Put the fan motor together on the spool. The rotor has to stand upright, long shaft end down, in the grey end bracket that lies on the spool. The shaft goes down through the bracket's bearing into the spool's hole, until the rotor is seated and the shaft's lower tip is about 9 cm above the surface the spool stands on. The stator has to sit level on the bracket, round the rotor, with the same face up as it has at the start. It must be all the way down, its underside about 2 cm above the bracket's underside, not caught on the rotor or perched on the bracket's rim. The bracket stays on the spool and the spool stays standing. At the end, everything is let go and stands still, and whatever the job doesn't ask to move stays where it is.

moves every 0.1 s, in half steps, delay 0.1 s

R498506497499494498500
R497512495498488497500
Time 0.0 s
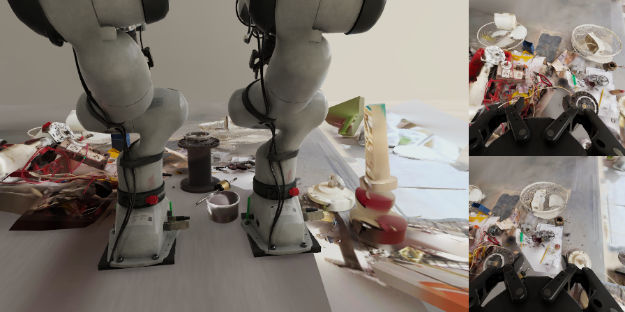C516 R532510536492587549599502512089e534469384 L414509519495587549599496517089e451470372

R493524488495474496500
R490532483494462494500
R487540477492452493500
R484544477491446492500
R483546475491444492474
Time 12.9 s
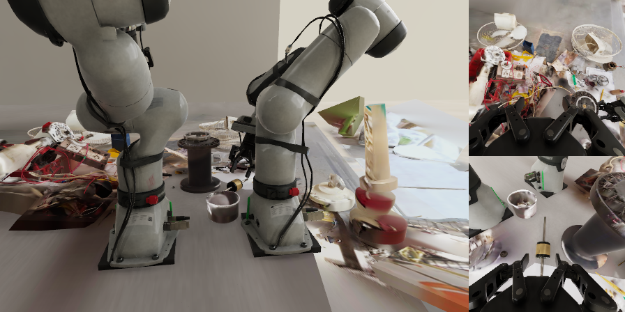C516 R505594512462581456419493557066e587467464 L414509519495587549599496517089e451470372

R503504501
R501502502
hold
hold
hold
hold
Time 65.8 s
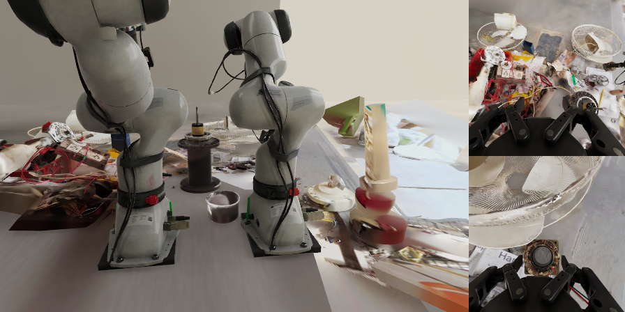C516 R549599619489593535595500530089e520471509 L414509519495587549599496517089e451470372

R501534513
R502528515
R503522517
R504518519
R504516519
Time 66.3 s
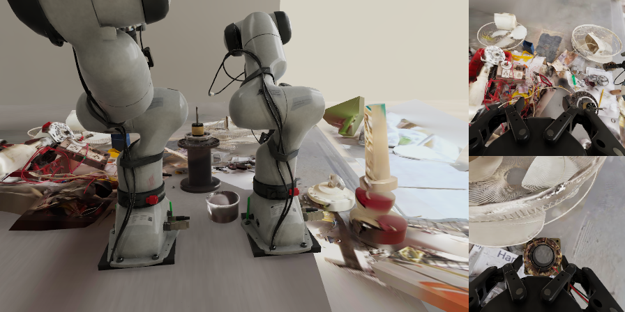C516 R549602619489593534595501531089e520472510 L414509519495587549599496517089e451470372

R503516517
R503516517
R504516516
R504512514
R501508509
R500502504
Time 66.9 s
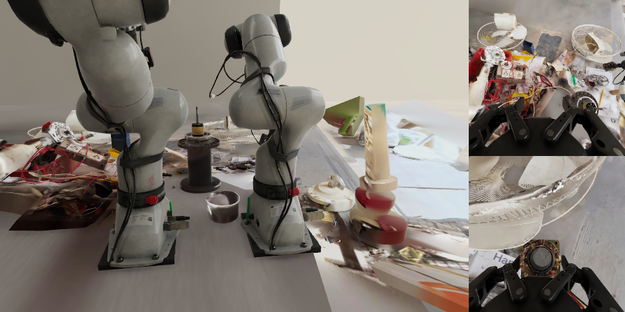C516 R549604620489593534595500530089e520474511 L414509519495587549599496517089e451470372

hold
R499494498
R499494498
R498494497
R498494497
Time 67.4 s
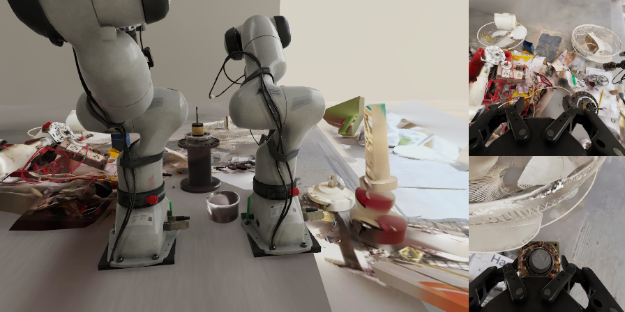C516 R549604621489593535595499530089e520475512 L414509519495587549599496517089e451470372

R498494497
R498494497
R500494496
R500496496
R500496496501500502460
R500496496501500502460
R499498494498500501460
R501500495500500500460
R501500495500500500460
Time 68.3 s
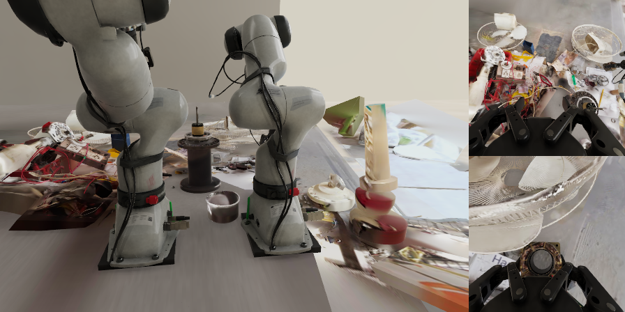C516 R549604621489593536595500530080e520475512 L414509519495587549599496517089e451470372

R501500495500500500460
R501500495
R501500495
R501500495
R501500495
R506490487
R509482479
R515468470
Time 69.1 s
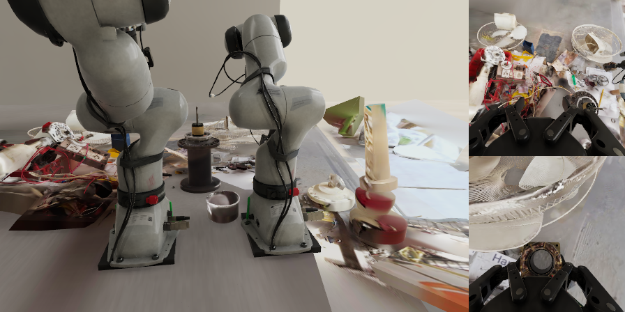C516 R549604620489593536595500530080e521474511 L414509519495587549599496517089e451470372

R517456465
R522432458
R525408456
R515380454
R504364451504496500490
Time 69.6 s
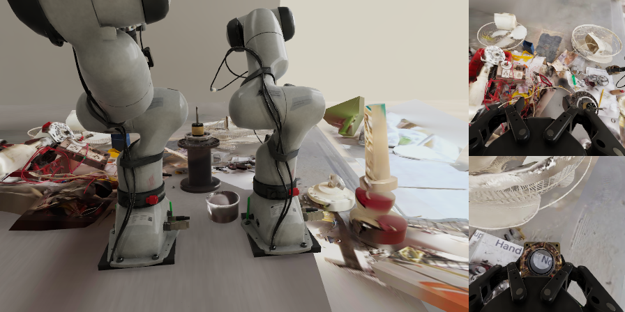C516 R554601611489593534596501529080e522468506 L414509519495587549599496517089e451470372

R476354447504492500490
R453352442504492502490
R427350438502492503490
R437382458502494503490
R429380457503494505490
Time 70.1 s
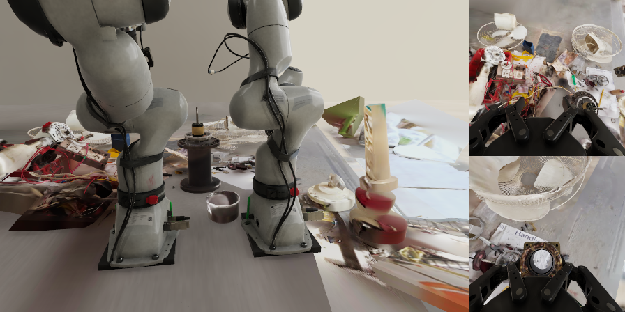C516 R552582599489593534594499534080e524453489 L414509519495587549599496517089e451470372

R430374455504492502490
R426360448504492502490
R417346444506492503490
R435370463508494507490
R436364461508494507490
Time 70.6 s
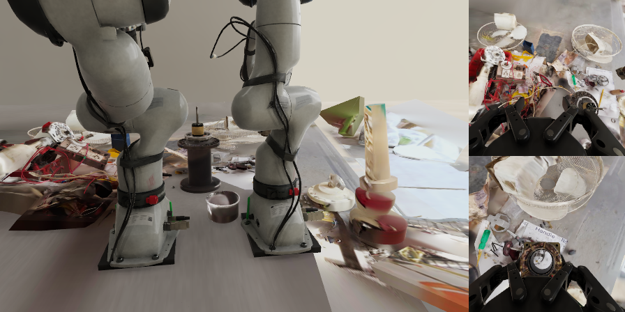C516 R537565586487594531591499541080e531444467 L414509519495587549599496517089e451470372

R439362459507494505490
R432352454505494501490
R423342450508494502490
R445368469510496501490
R451366466510498501490e528510392
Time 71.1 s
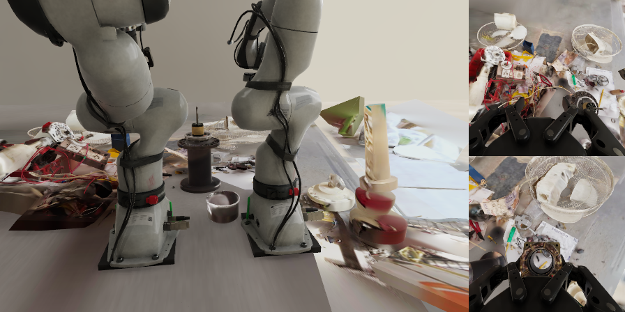C516 R524550574482594529588502547080e541441447 L414509519495587549599496517089e451470372

R451372459509498499490e523514395
R441366449507498496490
R438372448507500496490
R440380452510502497490
R449392455510504497490
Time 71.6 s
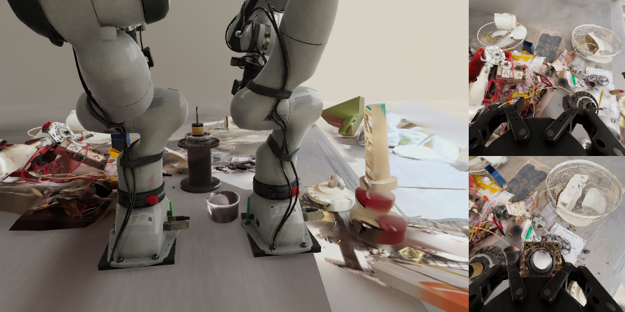C516 R511536562479594528585503553080e544444430 L414509519495587549599496517089e451470372

R472412475510506497490
R470418476508506498490
R464422474508506498490
R454418469508506498490
R460422479508506498490
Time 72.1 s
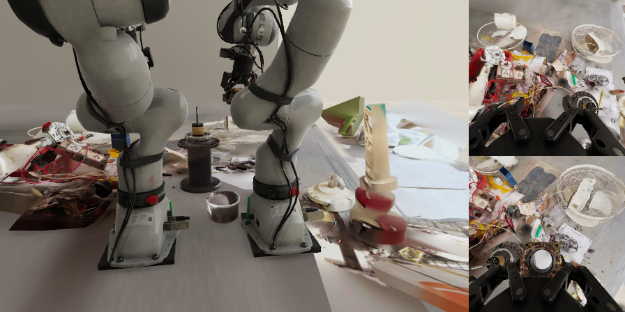C516 R501529552479594528584503555080e547447419 L414509519495587549599496517089e451470372

R455424473509506499490
R447428468510508501490
R438430460510508501490
R448432470508508502490
R443434466508508502490
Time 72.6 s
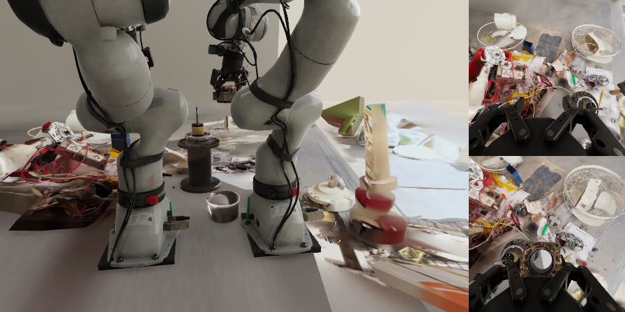C516 R492526542481594528583501555080e548450413 L414509519495587549599496517089e451470372

R440436463507508505490
R429438457507508505490
R441438469508506507490
R436438465507506508490
R432438463508508509490
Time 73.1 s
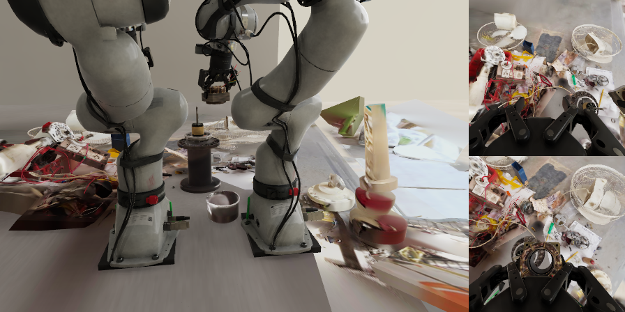C516 R483526533483594528583498556080e550453408 L414509519495587549599496517089e451470372

R437438467506508510490
R436438465507508508490
R441438469507506508490
R447438475505506509490
R451446482506506510490
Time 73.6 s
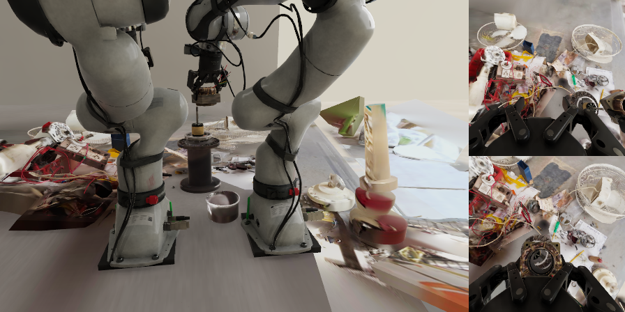C516 R475527525483594529583498555080e551455405 L414509519495587549599496517089e451470372

R458450487506508510490
R462454494506508510490
R463456496506506510490
R468462500506506510490
R471468503505506509490
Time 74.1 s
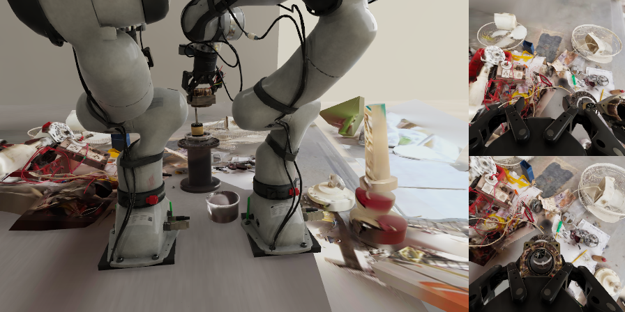C516 R471527521483594529583498555080e552456404 L414509519495587549599496517089e451470372

R474474503505506509490
R477478504505506509490
R476478502502506508490
R479478500501506506490
R479478500501506506490
